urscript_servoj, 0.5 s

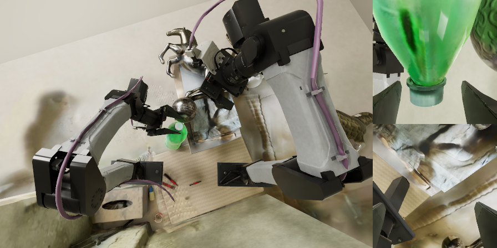R joints 23 95 107 -91 -15 -38, 258 -95 502, 7 31 -95, 89 -45 -9, 87. L joints -8 84 46 -58 46 -92, 181 54 366, -18 -70 -69, 98 -13 -13, 58. Camera 73 10 962, 19 2 -98, 2 -100 -1
servoj([0.4072, 1.6624, 1.8665, -1.5843, -0.2600, -0.6588]) # right
rq_move(1) # right
servoj([-0.1473, 1.4717, 0.7994, -1.0056, 0.8022, -1.5983]) # left
rq_move(86) # left

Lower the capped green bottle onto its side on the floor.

servoj([0.4090, 1.6585, 1.8647, -1.5830, -0.2824, -0.6505]) # right
servoj([-0.1487, 1.4717, 0.8002, -1.0061, 0.8006, -1.5944]) # left
rq_move(87) # left
